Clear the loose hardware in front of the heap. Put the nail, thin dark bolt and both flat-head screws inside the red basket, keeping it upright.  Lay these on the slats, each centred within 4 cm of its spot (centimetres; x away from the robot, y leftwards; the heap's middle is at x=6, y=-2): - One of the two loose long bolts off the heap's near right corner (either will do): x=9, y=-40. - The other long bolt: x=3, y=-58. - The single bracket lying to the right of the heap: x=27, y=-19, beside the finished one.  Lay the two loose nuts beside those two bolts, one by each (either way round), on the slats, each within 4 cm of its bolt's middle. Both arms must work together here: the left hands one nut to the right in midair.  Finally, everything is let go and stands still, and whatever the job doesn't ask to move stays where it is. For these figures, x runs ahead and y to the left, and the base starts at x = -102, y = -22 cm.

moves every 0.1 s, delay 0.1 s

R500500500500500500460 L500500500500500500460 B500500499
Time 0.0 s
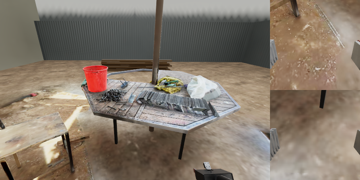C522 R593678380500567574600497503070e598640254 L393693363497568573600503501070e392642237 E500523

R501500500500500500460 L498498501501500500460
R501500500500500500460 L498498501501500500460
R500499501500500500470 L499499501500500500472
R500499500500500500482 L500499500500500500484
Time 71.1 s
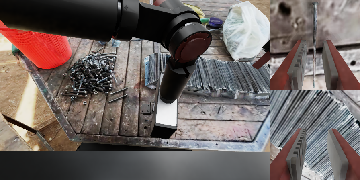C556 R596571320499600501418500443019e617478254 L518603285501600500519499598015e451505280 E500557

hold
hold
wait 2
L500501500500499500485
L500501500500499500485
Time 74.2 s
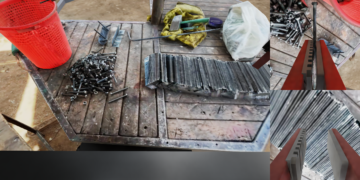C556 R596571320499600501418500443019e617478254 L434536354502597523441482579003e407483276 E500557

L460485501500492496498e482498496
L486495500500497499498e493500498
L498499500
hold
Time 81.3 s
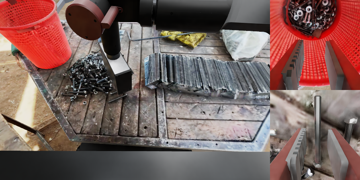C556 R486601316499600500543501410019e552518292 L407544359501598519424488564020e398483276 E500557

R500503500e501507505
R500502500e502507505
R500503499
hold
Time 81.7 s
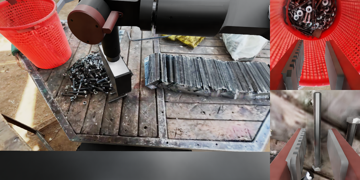C556 R485603316499600500543501410019e552519293 L407544359501598519424488564020e398483276 E500557

hold
hold
hold
R500500500500501500481
R500500500500501500481
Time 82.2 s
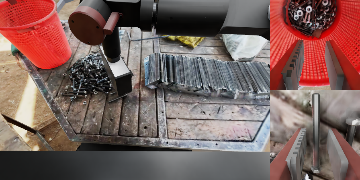C556 R486603316499600500543501410010e552520293 L407544359501598519424488564020e398483276 E500557

R499500500500500500490
R499500500500500500493
R500500500500500500493
R500500500500500500493
R500498500
R500495500
R500491500
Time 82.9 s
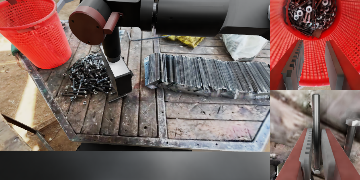C556 R486603316500600500542501409008e552519293 L407544359501598519424488564020e398483276 E500557

R500487500
R500492501
hold
hold
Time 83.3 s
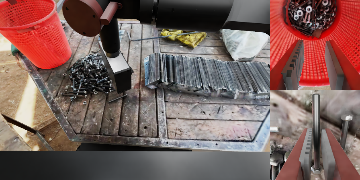C556 R486599316500600501542501409008e553517292 L407544359501598519424488564020e398483276 E500557

hold
R508495510501502500493e504495500
R530481537503508499493e516482500
R554462563506514500493e530468497
R571444574508518503493e541458493
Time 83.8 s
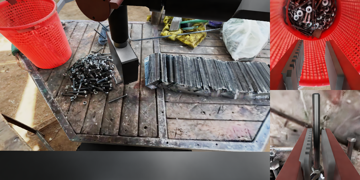C556 R495594326501600503535503406008e557513292 L407544359501598519424488564020e398483276 E500557

R575433569509519506493e543457487
R566436554509517507493e538464485
R543455532506511505493e524478488
R517483512502504502493e508493495
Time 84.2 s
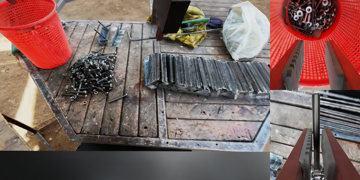C556 R525566354494598517508518402008e573497287 L407544359501598519424488564020e398483276 E500557

R502498502
hold
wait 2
R504509506500501500493e503504505
R516533521499505499493e508517519
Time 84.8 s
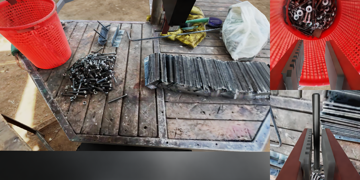C556 R526566354494598517508518402008e575497288 L407544359501598519424488564020e398483276 E500557

R529562533497508498493e513533533
R537578535496509498493e517542537
R535576527496508497493e516542532
R524553514498505498493e510529520
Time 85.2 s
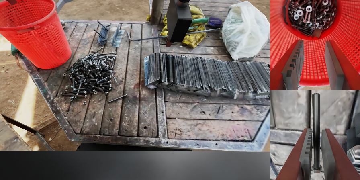C556 R540596368500599513497513401008e580509299 L407544359501598519424488564020e398483276 E500557

R510522503e505511507
R502503501
hold
hold
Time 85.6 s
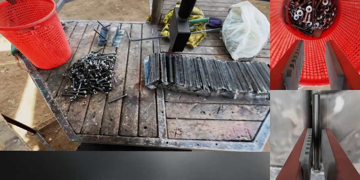C556 R542602369500599513495513401008e582515303 L407544359501598519424488564020e398483276 E500557

hold
R500501500
R500502500
R500501500500500499514
R500500500500500499511
R500501500500500500505
hold
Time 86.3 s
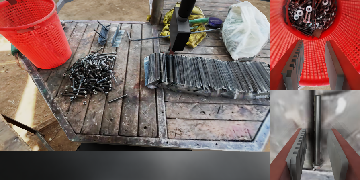C556 R543601369501599513495513401019e582515303 L407544359501598519424488564020e398483276 E500557

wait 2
R500498500
R500495500
R500490501
R500486501
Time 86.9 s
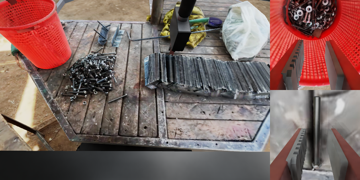C556 R543600369501599513494513401019e582514303 L407544359501598519424488564020e398483276 E500557

R499492500
hold
hold
hold
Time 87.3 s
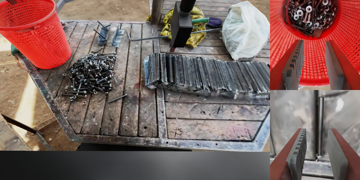C556 R543597370501599513494513401019e580511300 L407544359501598519424488564020e398483276 E500557

R493482494500499501500e496490493
R478443479501495502500e487469477
R467419466502492502500e480456463
R472434469502493502500e483466467
R489471486501497500500e493486485
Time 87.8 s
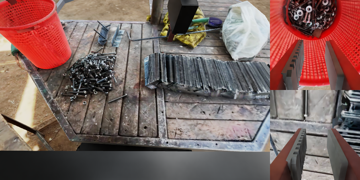C556 R531571358496599515503515401019e576501292 L407544359501598519424488564020e398483276 E500557

R498495497
hold
hold
hold
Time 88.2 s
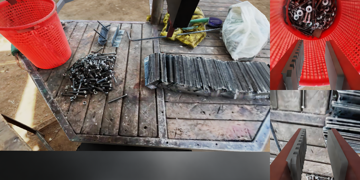C556 R531570357497599514503514401019e573500290 L407544359501598519424488564020e398483276 E500557

R489509492499498499500e496502501
R461530470496492497500e484511504
R432551440493484495500e470521506
R417558416492479495500e462528504
R418552406493478498500e460529501
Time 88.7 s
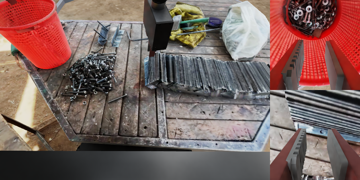C556 R506588334501600505524505403019e564506291 L407544359501598519424488564020e398483276 E500557

R432537411495480501500e467525498
R458519439496487501500e479517498
R484506476498495500500e491507499
R497501496
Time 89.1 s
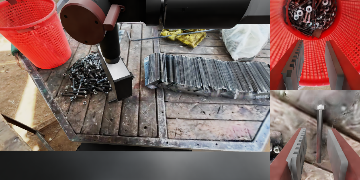C556 R485598308500600500543500410019e554514291 L407544359501598519424488564020e398483276 E500557

hold
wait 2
R500505500500501500500
R499508499
R499507499500501500500
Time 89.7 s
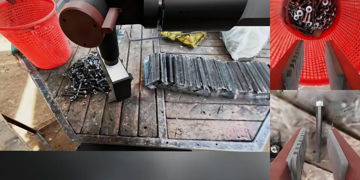C556 R486600308500600500542500409019e553514291 L407544359501598519424488564020e398483276 E500557

R500503500
R500503500
R500504500
R500505500
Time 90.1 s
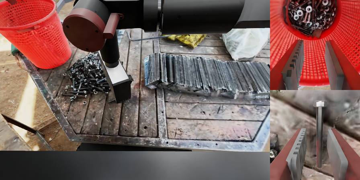C556 R486601308500600500541500409019e553516292 L407544359501598519424488564020e398483276 E500557

R500505500e502506505
R500504500e503506506
R500503500
hold
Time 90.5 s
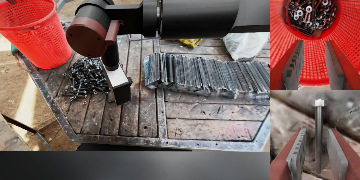C556 R485603308500600500541500409019e553517293 L407544359501598519424488564020e398483276 E500557

hold
hold
hold
R500500500500500500481
R500500500500500500481
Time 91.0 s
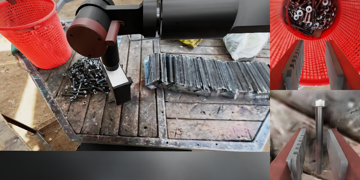C556 R485603308500600500541500409010e553517293 L407544359501598519424488564020e398483276 E500557

R500500500500500500491
R500500500500500500493
R500500500500500500493
R500500500500500500493
R500498500
R500496500
R500491500
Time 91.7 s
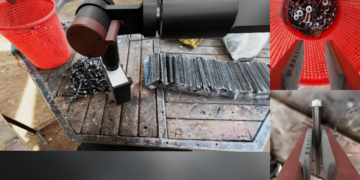C556 R485603308500600500542500409008e553517293 L407544359501598519424488564020e398483276 E500557

R500487500
R500492500
R500498500
hold
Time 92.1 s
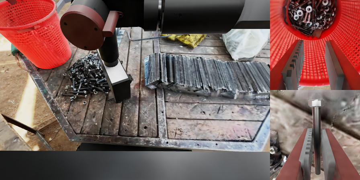C556 R485600308500600500541500409008e554515292 L407544359501598519424488564020e398483276 E500557

hold
R510495509501501499493e506494500
R536479530501504497493e520479499
R564458549501508496493e536463495
R580441552501511498493e547454488
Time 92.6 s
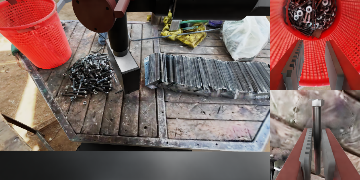C556 R500591319504600501536499407008e562507290 L407544359501598519424488564020e398483276 E500557

R580432543501512501493e550454481
R566438528501510503493e543462478
R542459514501506504493e529477484
R516483504501502502493e513490492
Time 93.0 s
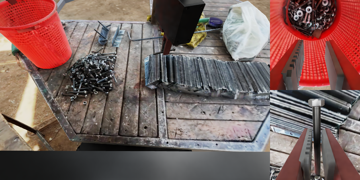C556 R528566333501600502522502403008e577493284 L407544359501598519424488564020e398483276 E500557

R503497500
hold
hold
hold
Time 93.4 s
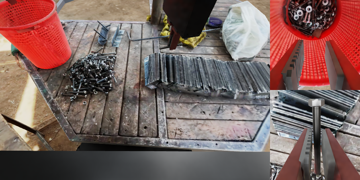C556 R529565333500600502523502403008e583493285 L407544359501598519424488564020e398483276 E500557

R512506515500503501493e508505507
R547526550500510504493e531516524
R593555578500516505493e555531538
R627578576499519501493e566543538
R580551538498512499493e537528521
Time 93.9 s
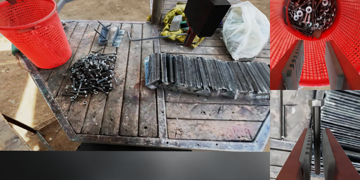C556 R564586360497600502503503400008e596501294 L407544359501598519424488564020e398483276 E500557

R571547520498509498493e530524513
R571548517499508497493e530524511
R540526506499505498493e516514505
R505504500
